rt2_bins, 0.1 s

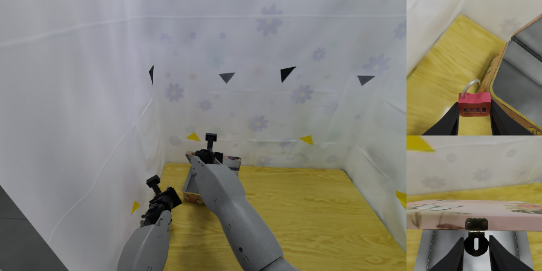R 801 26 222, 77 -15 -62, -18 -98 1, 25. L 703 197 125, 87 -1 -50, 24 -87 43, 31. Base. Camera 152 61 776, 83 0 -55, 0 -100 0

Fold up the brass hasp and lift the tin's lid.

0 132 127 131 127 127 128 190 128 128 128 128 128 128 200 128 128 128
